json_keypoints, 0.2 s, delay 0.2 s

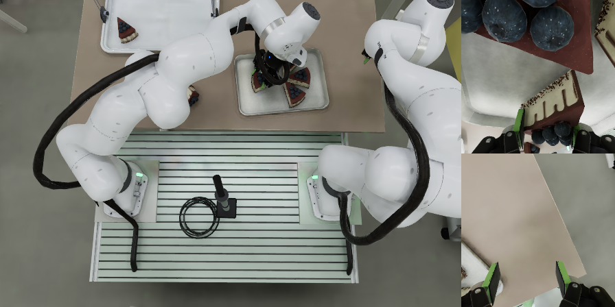R 366 -509 142, 0 0 -100, -46 -89 0, 74. L 360 -114 28, -21 37 -90, -87 -48 1, 58. Camera -168 -22 1148, 21 1 -98, 2 -100 0
{"right": {"points": [365.9, -509.1, 262.1, 388.1, -467.6, 142.1, 344.9, -551.1, 142.1]}, "left": {"points": [385.6, -159.2, 136.5, 325.8, -133.2, 28.5, 394.1, -95.3, 28.0]}}

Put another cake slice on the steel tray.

{"right": {"points": [365.9, -509.2, 262.1, 388.1, -467.7, 142.1, 344.8, -551.0, 142.1]}, "left": {"points": [385.5, -159.0, 133.9, 325.2, -133.8, 25.6, 394.9, -95.0, 25.2]}}
